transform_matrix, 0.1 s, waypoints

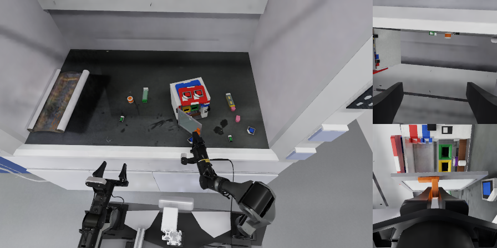R 350 -60 104, 96 29 -5, -5 -1 -100, 10. L 187 282 90, 99 -8 -7, 7 100 -7, 86. Camera -86 -37 940, 51 2 -86, 6 -100 1
right matrix: 0.288 -0.050 0.956 0.350 -0.957 -0.005 0.289 -0.060 -0.009 -0.999 -0.050 0.104; gripper: 0.010
left matrix: -0.080 0.072 0.994 0.187 -0.060 0.995 -0.077 0.282 -0.995 -0.066 -0.075 0.090; gripper: 0.086

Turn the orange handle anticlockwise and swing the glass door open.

right matrix: 0.342 -0.057 0.938 0.337 -0.940 -0.025 0.341 -0.036 0.004 -0.998 -0.062 0.099; gripper: 0.007
left matrix: -0.080 0.072 0.994 0.187 -0.061 0.995 -0.077 0.282 -0.995 -0.067 -0.075 0.090
